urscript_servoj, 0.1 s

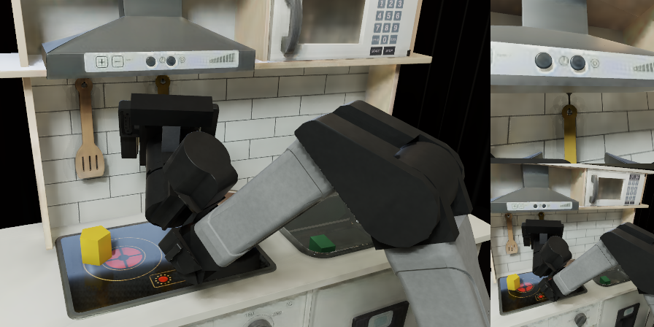R joints 30 118 71 85 39 -23, 524 158 169, 85 -25 47, -26 -97 -4, 74. Camera -120 346 378, 83 -41 -38, -43 -90 5
servoj([0.5151, 2.0637, 1.2314, 1.4864, 0.6843, -0.4045])
rq_move(0)

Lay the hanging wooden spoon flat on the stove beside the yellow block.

servoj([0.5063, 2.1113, 1.2407, 1.5086, 0.6557, -0.4380])
